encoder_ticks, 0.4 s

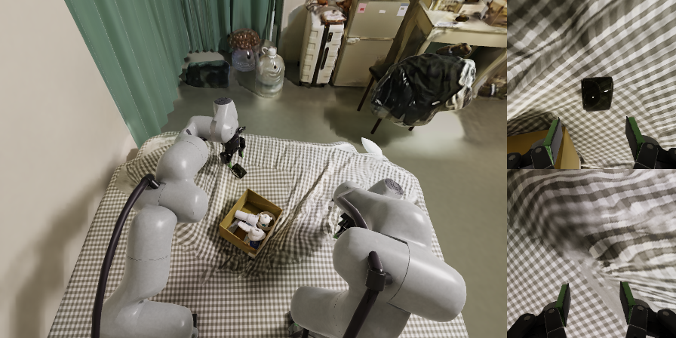R joints -19 -7 -9 -155 17 137 -98, 336 -393 128, -3 28 -96, 84 -51 -18, 61. L joints -8 52 -13 -66 2 111 -64, 701 30 120, -13 -10 -99, 74 -67 -3, 77. Camera -90 -16 1215, 56 -3 -83, -3 -100 1
1831,1967,1946,287,2242,3611,928,61,1960,2642,1905,1298,2070,3316,1317,77

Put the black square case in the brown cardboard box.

1829,1959,1950,282,2242,3611,929,61,1942,2689,1917,1371,2080,3282,1300,77
